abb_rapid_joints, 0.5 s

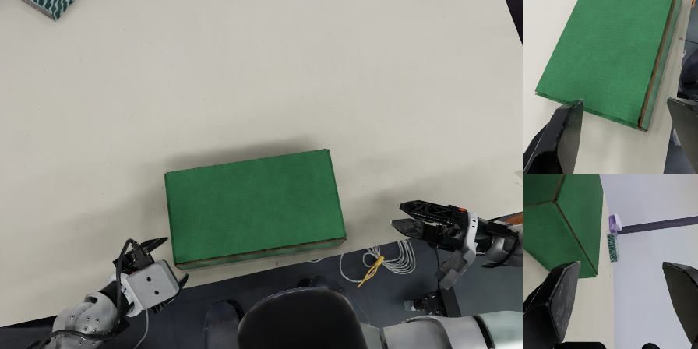R joints 17 -93 16 8 -54 -59 -69, 181 -210 142, 49 87 -9, 20 -1 98, 60. L joints -72 125 -92 -40 -50 -14 -31, 198 146 139, 41 -67 -62, -91 -27 -31, 59. Camera 76 37 933, 27 -6 -96, -23 -97 0
T_ROB_R: MoveAbsJ [17.5,-92.9,16.0,8.1,-54.3,-58.5,-69.1], vmax, fine, tool0;
T_ROB_R: g_MoveTo 59.9;
T_ROB_L: MoveAbsJ [-71.9,125.5,-91.9,-40.4,-49.6,-13.8,-30.6], vmax, fine, tool0;
T_ROB_L: g_MoveTo 59.0;

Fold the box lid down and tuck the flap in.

T_ROB_R: MoveAbsJ [17.5,-92.9,16.0,8.2,-54.3,-58.6,-69.1], vmax, fine, tool0;
T_ROB_R: g_MoveTo 60.2;
T_ROB_L: MoveAbsJ [-71.7,128.4,-93.4,-37.2,-49.7,-19.6,-35.7], vmax, fine, tool0;
T_ROB_L: g_MoveTo 60.0;
